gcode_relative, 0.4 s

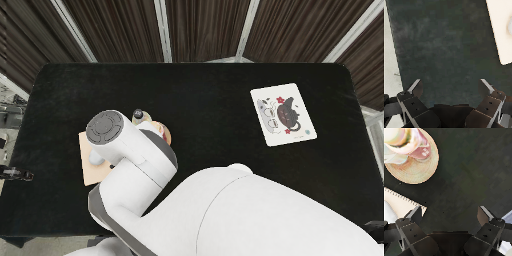R 282 149 164, -1 0 -100, -67 -74 0, 85. L 238 544 149, 0 0 -100, 1 -100 0, 84. Camera 147 -12 854, 37 2 -93, 5 -100 0

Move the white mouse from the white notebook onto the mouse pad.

T1 G91 G1 X3.5 Y52.4 Z-17.6 A-0.3 B-0.4 C6.3 S85.0
T2 G91 G1 X-0.2 Y0.0 Z-0.1 A0.0 B0.0 C0.0 S84.8
